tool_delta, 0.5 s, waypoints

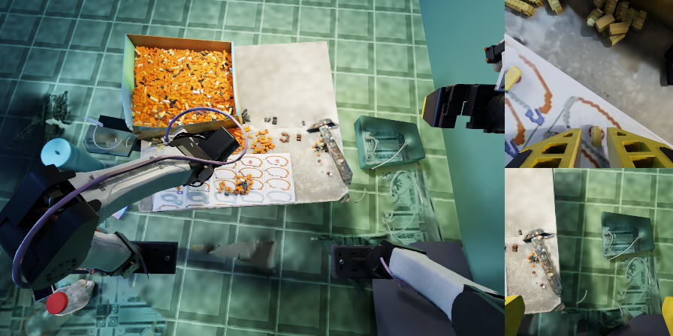R 353 407 211, 1 87 49, 100 0 -3, 94. L -170 700 198, -29 90 33, 78 2 63, 18. Camera 725, -1 97 25, 100 1 0

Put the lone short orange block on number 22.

R500500500 L470674462507510484501
